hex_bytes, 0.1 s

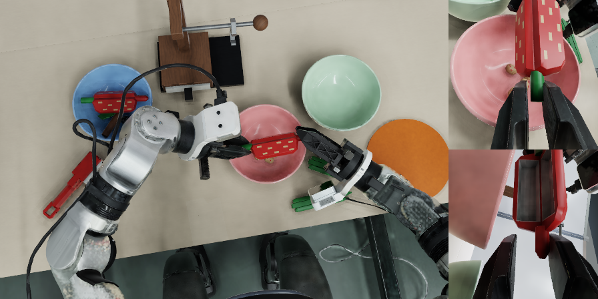R 125 725 167, -83 -9 55, -11 -94 -32, 25. L 32 736 142, 82 57 -3, 11 -21 -97, 10. Camera 816, 0 98 19, 100 0 0

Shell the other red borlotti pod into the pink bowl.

8148017FB7EB80A810ADE7FD8008048067FF80AFFF
